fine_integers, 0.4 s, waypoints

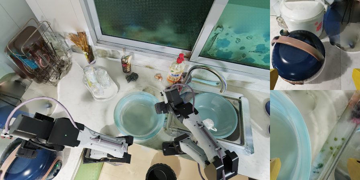R 227 -164 142, 51 11 -85, 19 -98 -1, 83. L 41 420 395, 17 79 -60, 98 -21 0, 94. Camera -120 31 972, 49 -3 -87, -8 -100 -1
22680,-16404,14181,-29543,-2795,-8255,8301,4063,42003,39492,-18585,-15065,-9358,9390

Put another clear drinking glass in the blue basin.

28604,-1291,16992,-29121,-1812,-10763,8390,4050,42013,39483,-18589,-15062,-9356,9400
